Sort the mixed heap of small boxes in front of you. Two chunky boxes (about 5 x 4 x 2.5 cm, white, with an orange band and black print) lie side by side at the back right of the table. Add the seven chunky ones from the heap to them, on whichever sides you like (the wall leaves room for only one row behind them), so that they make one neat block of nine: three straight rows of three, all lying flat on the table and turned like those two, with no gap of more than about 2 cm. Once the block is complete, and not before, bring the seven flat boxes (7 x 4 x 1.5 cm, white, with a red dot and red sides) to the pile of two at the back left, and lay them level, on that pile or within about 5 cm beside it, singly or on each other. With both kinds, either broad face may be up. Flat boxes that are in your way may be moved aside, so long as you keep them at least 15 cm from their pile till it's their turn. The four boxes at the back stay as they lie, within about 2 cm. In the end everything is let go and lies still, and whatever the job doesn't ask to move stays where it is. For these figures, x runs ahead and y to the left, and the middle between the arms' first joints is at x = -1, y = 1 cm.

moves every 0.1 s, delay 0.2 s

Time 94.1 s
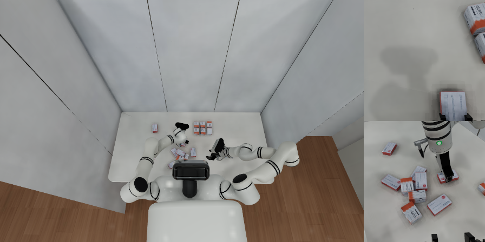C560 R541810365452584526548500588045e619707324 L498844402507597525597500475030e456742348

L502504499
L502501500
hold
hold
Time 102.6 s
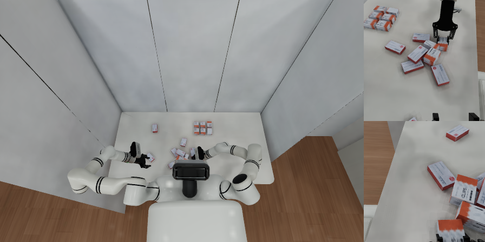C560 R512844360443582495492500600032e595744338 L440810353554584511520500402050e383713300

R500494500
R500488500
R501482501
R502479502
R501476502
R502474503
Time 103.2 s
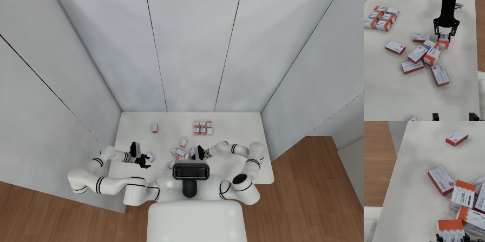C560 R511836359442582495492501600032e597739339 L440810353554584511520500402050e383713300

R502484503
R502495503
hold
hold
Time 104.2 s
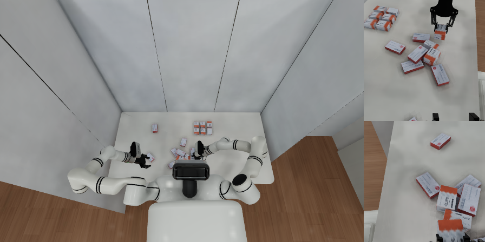C560 R513830366448586502510504599032e597730344 L440810353554584511520500402050e383713300

R503495521500515493490e491498505
R503498517499515493490
R502499515499515493490
R501499514499515493490
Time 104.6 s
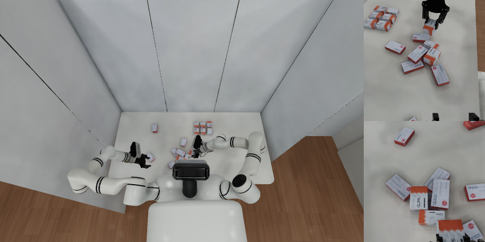C560 R516829374459591511535504593032e592726348 L440810353554584511520500402050e383713300

R502499512498514492490
R503500515498515492490e481505505
R502499517499516493490e480507505
R503501516500516495490
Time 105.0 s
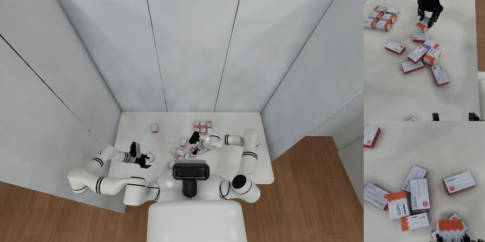C560 R517828381472595517557502582032e585724351 L440810353554584511520500402050e383713300

R502500518501516497490
R502500520504516500490
R502500520506516503490
R504502519507516503490
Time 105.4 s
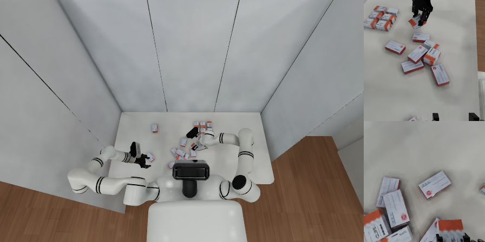C560 R519828388482595524576498565032e581726352 L440810353554584511520500402050e383713300

R505504518507516503490
R504505517507516503490
R504506518506516503490
R504508519506516503490
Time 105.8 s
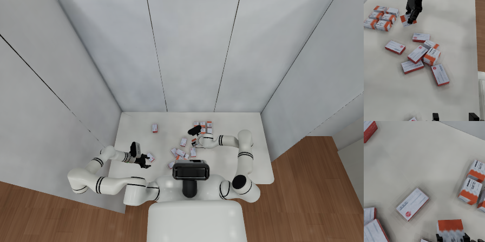C560 R521829397485591538590496544032e580730351 L440810353554584511520500402050e383713300

R504509520507516503490
R504510518507516502490
R503510517506517503490
R501513512506517503490
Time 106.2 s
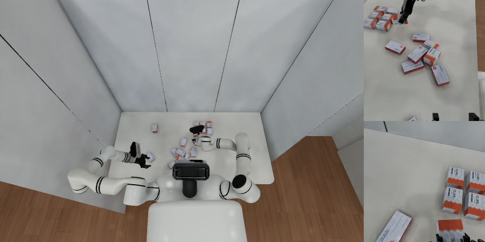C560 R524831405492586550598497520032e576738349 L440810353554584511520500402050e383713300

R501516508506516503490
R498517501503508502490e486520489
R499516498
R500513498
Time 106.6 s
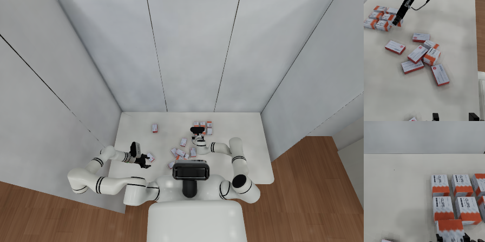C560 R525836410500582558600500500032e570745346 L440810353554584511520500402050e383713300

R500511498
R499509498
R499509498
R500509499e494500501
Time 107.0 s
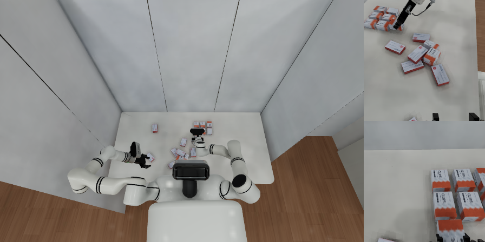C560 R525840410500582558600500500032e568748345 L440810353554584511520500402050e383713300

R500509499e494499501
R499505500
R498502499
hold
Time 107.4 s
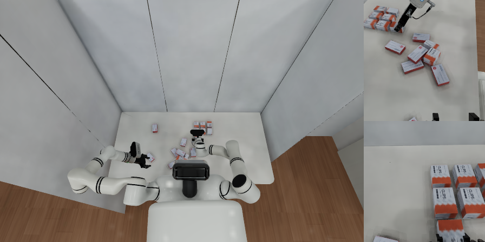C560 R525843409500582557600500499032e567748345 L440810353554584511520500402050e383713300

hold
hold
R500501500500500500519
R500501500500500500519
R500500500500500500515
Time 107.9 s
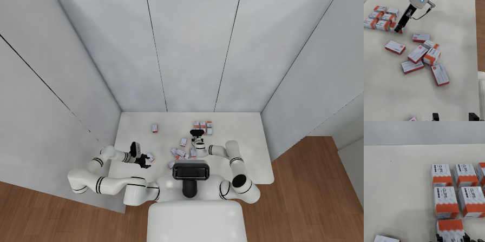C560 R525844409500582557600500500035e567748345 L440810353554584511520500402050e383713300

hold
hold
hold
hold
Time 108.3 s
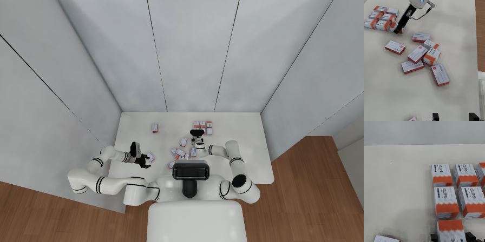C560 R525844409500582557600500500048e567747345 L440810353554584511520500402050e383713300

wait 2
R500493500
R500485500
R502481500499498499500
R504482498498496498500
R506481493494491498500
R508480487492487497500
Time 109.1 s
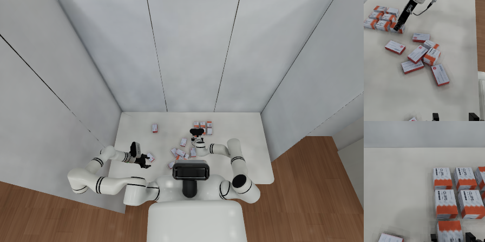C560 R524838408499583556600499503048e571743347 L440810353554584511520500402050e383713300

R513480484491487497500
R514482479491486497500
R513482478491486498500
R513482478490486498500
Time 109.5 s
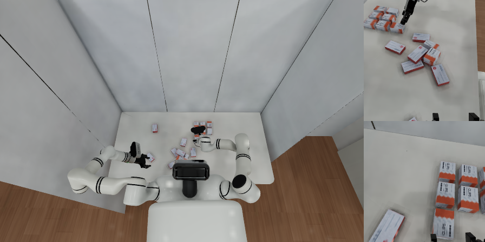C560 R527830399492590543597497525048e580734350 L440810353554584511520500402050e383713300

R511484482492488498500 L513501505500504505510
R509486486494489498500 L527502510500508509510
R507489487495490499500 L531499514503511509507
R506489488497492500500 L530501514503510509500
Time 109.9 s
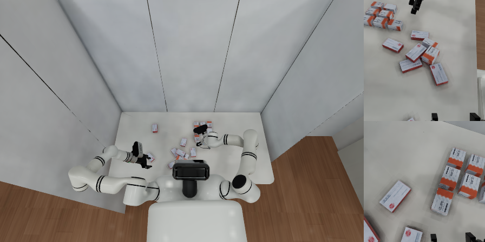C560 R531825390488595529590498544048e587724350 L445811354549587508517499401058e384712306

R506489487498491501500 L532502514502510509500
R507490486499490502500 L535501516502511508500
R508491489501491503500e524496488 L535503514502511509500
R507491489503490504500 L535504513502511509500
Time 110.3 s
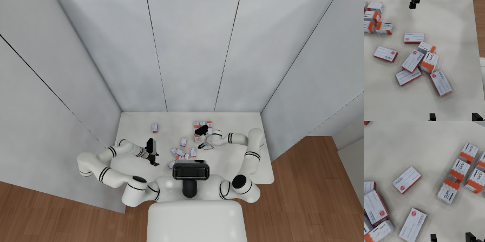C560 R533820385483596524582500557048e593720348 L458811359539592504505502400059e391712323

R507492490504490505500 L536504513502511508500
R506495495503495503500 L522502508501506505500
R506496495503495503500 L522504507501507506500
R504494490504491504500 L525508510500508509500
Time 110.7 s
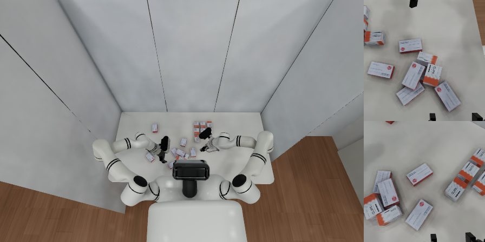C560 R535818380475594525575502566048e602718343 L471813363530595502493504400059e403715339

R508494488504490505500 L536507512501510508500
R509493487504490505500 L534509511501510509500
R510492486504491505500 L532512510501510509500
R509492486504492504500 L530511510501509508500
